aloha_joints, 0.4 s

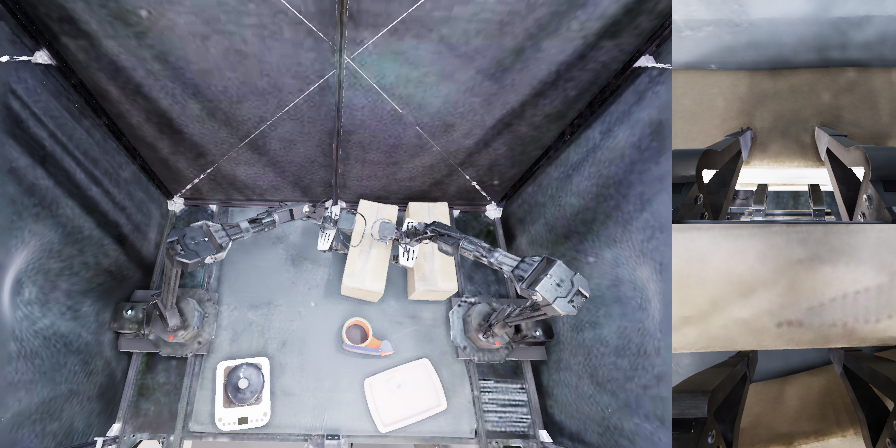R joints -46 -4 36 16 42 -44, 226 -192 94, 6 32 -95, 98 -20 0, 58. L joints 38 28 -3 -46 44 77, 253 -39 103, -15 -64 -75, 98 -22 0, 58. Camera -176 11 1143, 43 -1 -90, 2 -100 2
[0.661, 0.496, -0.048, -0.797, 0.775, 1.346, 0.98, -0.804, -0.064, 0.621, 0.282, 0.740, -0.767, 0.97]

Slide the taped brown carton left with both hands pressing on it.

[0.657, 0.500, -0.056, -0.793, 0.785, 1.339, 1.00, -0.784, -0.049, 0.598, 0.286, 0.730, -0.751, 0.99]
